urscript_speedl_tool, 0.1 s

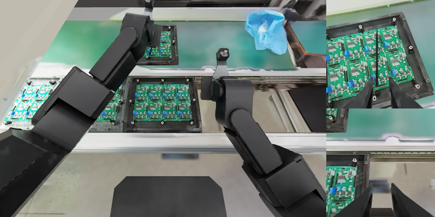R 157 391 314, 0 73 68, 100 1 -1, 29. L -46 349 511, 14 71 69, 98 2 -22, 24. Base. Camera 431, 0 86 50, 100 0 0

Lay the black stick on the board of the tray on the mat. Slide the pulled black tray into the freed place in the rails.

speedl(in_tool([0.000, 0.000, 0.000, 0.00, 0.00, 0.00]), a=5) # right
rq_move(179) # right
speedl(in_tool([-0.007, -0.005, 0.000, 0.02, -0.03, 0.00]), a=5) # left
rq_move(193) # left
set_base([0.000, 0.000, 0.00])
